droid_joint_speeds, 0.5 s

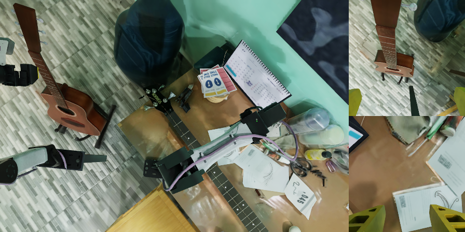R joints -55 92 75 -60 7 27, 179 -515 135, 5 -26 -96, -99 -13 -1, 44. L joints 12 78 98 -84 7 11, 275 268 297, 45 -3 -89, -1 -100 3, 94. Camera 53 -250 1044, 17 2 -99, 10 -99 0

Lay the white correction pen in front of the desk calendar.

[-0.23, 0.32, 0.37, -0.12, 0.00, 0.08, 0.54, 0.00, 0.00, 0.00, 0.00, 0.00, 0.00, 0.00]
